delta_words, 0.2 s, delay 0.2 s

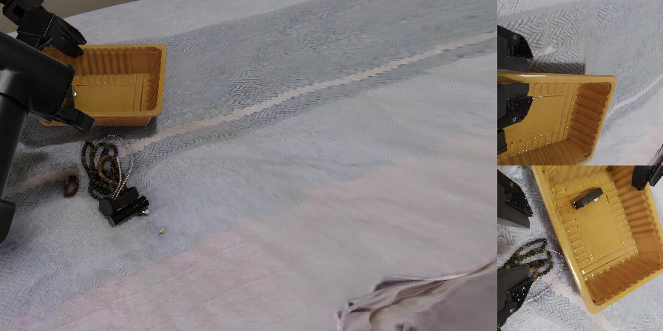R -327 684 716, 14 86 49, 94 4 -34, 47. L -373 708 978, 71 69 -14, 5 -26 -96, 14. Camera 818, 0 75 67, 100 0 0

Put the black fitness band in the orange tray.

R right 14 down 7 near 40 tipnear 2 cw 11 tipleft 1 open 5 L right 0 close 11
